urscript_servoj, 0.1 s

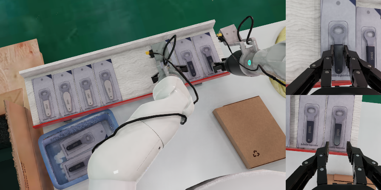R joints -71 47 87 77 -104 -64 119, 552 -278 171, 39 6 -92, 10 -99 -2, 34. L joints 80 -107 -86 -37 120 55 -156, 593 -121 127, 47 -18 -86, 1 -98 21, 20. Camera 226 73 1201, 27 -7 -96, -27 -96 0
servoj([-1.2325, 0.8208, 1.5249, 1.3430, -1.8127, -1.1201, 2.0760]) # right
rq_move(167) # right
servoj([1.3961, -1.8724, -1.5071, -0.6419, 2.0961, 0.9620, -2.7291]) # left
rq_move(203) # left

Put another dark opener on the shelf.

rq_move(165) # right
servoj([1.4020, -1.8770, -1.5036, -0.6345, 2.1008, 0.9553, -2.7277]) # left
rq_move(255) # left
